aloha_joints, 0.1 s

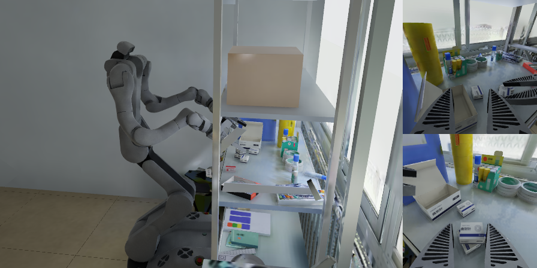R joints -71 -25 -30 -115 42 -57 -18, 358 11 60, 70 40 -60, 49 -87 -1, 74. L joints 90 24 -6 -121 -11 45 -35, 359 163 137, 76 -51 -41, -56 -83 0, 78. Base. Camera 307 -1879 828, -8 94 -34, 100 9 0
[1.579, 0.411, -0.109, -2.106, -0.198, 0.786, -0.615, 0.65, -1.246, -0.428, -0.529, -2.010, 0.734, -0.993, -0.321, 0.62, 0.000, 0.000, 0.000]

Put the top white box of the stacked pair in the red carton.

[1.579, 0.411, -0.109, -2.106, -0.198, 0.786, -0.615, 0.66, -1.234, -0.427, -0.544, -1.977, 0.724, -0.967, -0.312, 0.60, 0.000, 0.000, 0.000]
